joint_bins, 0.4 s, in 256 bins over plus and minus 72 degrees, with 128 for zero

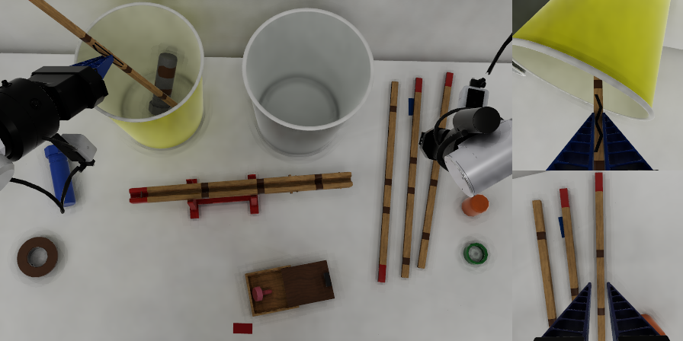R joints -47 -60 50 -79 -57 59 -46, 473 -364 54, 37 -8 -93, -21 -98 0, 23. L joints -45 77 -46 -103 -113 -26 44, 548 220 253, 67 -41 -62, 17 90 -41, 12. Camera 183 -17 1034, 24 0 -97, 1 -100 0

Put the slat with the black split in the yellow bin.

127 134 129 139 128 124 122 56 128 129 128 127 128 128 127 98
